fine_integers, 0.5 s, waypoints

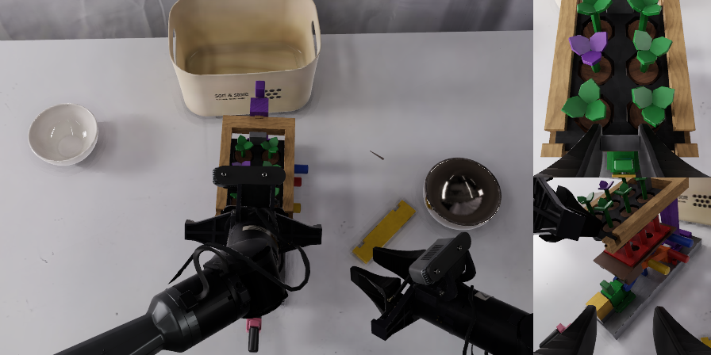R 252 -144 208, 58 69 -43, 64 -71 -29, 39. L 331 1 200, 63 -2 -77, -6 -100 -3, 24. Camera -3 -4 968, 45 -1 -89, -3 -100 0
25239,-14381,20836,-21570,-6103,-11697,3889,33097,99,20022,-29527,1080,-10571,2396

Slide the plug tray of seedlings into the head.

25182,-14296,20964,-21560,-6104,-11668,3982,33658,8,20023,-29596,1068,-10656,0
